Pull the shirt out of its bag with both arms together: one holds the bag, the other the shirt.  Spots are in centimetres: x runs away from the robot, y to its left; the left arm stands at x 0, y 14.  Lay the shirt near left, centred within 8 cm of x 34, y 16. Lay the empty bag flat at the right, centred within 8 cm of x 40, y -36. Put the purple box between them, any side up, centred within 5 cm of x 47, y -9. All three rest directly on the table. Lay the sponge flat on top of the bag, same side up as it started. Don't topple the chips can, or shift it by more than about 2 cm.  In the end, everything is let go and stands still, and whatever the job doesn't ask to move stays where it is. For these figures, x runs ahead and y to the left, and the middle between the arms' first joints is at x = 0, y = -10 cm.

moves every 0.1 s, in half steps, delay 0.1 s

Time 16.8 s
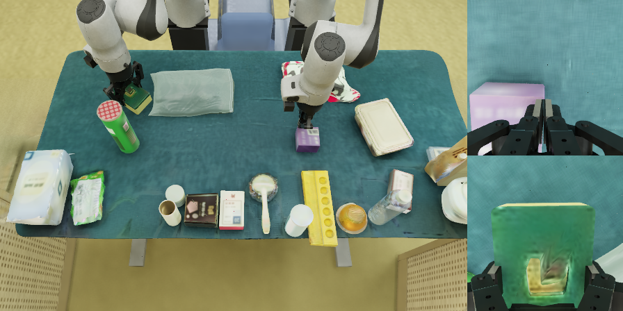C563 R417718414500600501558499581059e446577495 L552724391499600501500499600001e571586479

R593478537500450500490 L506442492500500500540
R621470550498444500490 L518450474500502500540
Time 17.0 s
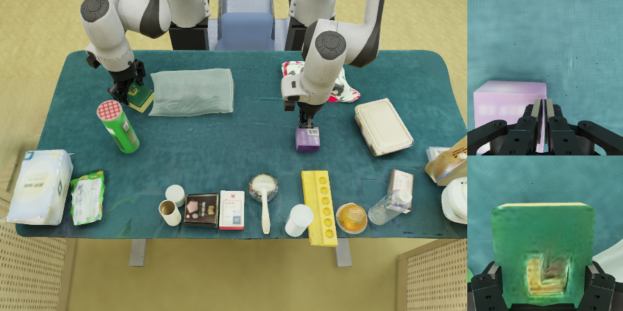C563 R426716417501600502541498591059e447575500 L553718390500600500499500600013e572585481

R607472550498444502490 L527484458500504500540
R593480543500446502490 L525514458502504500540
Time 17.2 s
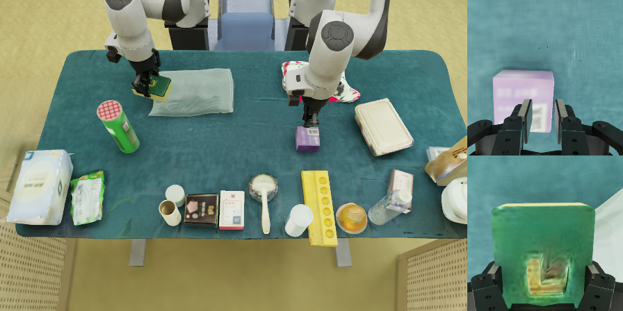C563 R438713423500600501520499598059e449572508 L556715386500600500501500600030e572585481

R597482542500444500490 L516508470502504500540
R560514525500468500490 L504494488500502498540
